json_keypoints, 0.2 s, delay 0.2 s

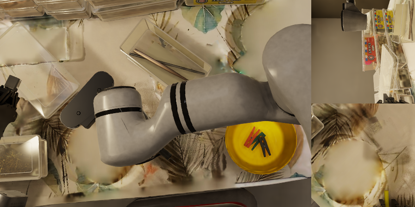R 216 41 16, 0 0 -100, 69 -72 0, 20. L 331 247 140, 88 -48 -3, -3 1 -100, 2. Camera 146 -45 856, 16 8 -98, -11 -99 -10
{"right": {"points": [216.7, 40.4, 135.5, 202.5, 55.0, 15.6, 230.0, 26.2, 15.5]}, "left": {"points": [225.5, 304.4, 143.3, 330.4, 246.7, 128.9, 330.9, 246.4, 150.6]}}

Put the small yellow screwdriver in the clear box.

{"right": {"points": [215.4, 40.8, 130.4, 208.1, 48.3, 10.4, 222.0, 33.9, 10.4]}, "left": {"points": [225.5, 304.5, 143.1, 330.3, 246.8, 129.7, 330.8, 246.5, 149.6]}}
